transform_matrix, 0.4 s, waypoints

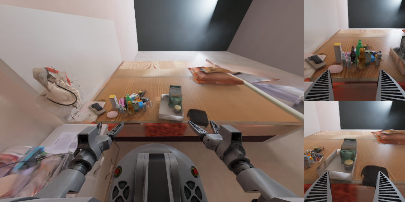R 336 -257 216, 93 0 -37, 0 -100 1, 119. L 333 267 205, 93 2 -37, 2 -100 0, 119. Base. Camera 46 27 643, 75 0 -66, 0 -100 0
right matrix: 0.367 0.005 0.930 0.336 0.007 -1.000 0.002 -0.257 0.930 0.006 -0.367 0.216; gripper: 0.119
left matrix: 0.373 0.015 0.928 0.333 0.003 -1.000 0.015 0.267 0.928 -0.003 -0.373 0.205; gripper: 0.119
base: 0.000 0.000 0.000

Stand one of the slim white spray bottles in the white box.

base: 0.020 -0.002 0.000
